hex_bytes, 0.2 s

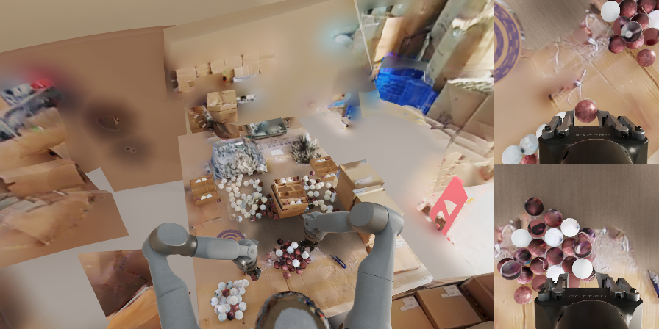R 283 1223 551, 0 100 -1, 97 0 24, 45. L 5 1230 431, 14 99 1, 89 -12 -45, 36. Camera 1310, -2 71 71, 100 2 0

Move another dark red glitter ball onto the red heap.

8008008008008008008D489C8058087C783380BC08
